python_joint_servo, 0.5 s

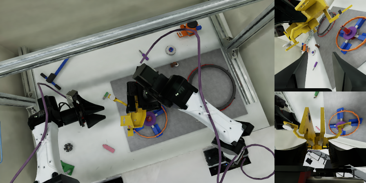R joints 39 124 137 -80 -19 53, 302 51 247, 9 48 -88, -15 -86 -48, 70. L joints 8 110 84 -70 70 -27, 331 191 210, 11 -94 -32, -57 21 -79, 50. Camera 233 70 956, 18 -5 -98, -28 -96 0
right.servo_j([0.686, 2.156, 2.391, -1.403, -0.332, 0.929])
right.gripper.move(0.070)
left.servo_j([0.142, 1.919, 1.462, -1.230, 1.227, -0.466])
left.gripper.move(0.050)

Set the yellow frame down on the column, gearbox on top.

right.servo_j([0.659, 2.111, 2.142, -1.483, -0.295, 1.271])
right.gripper.move(0.029)
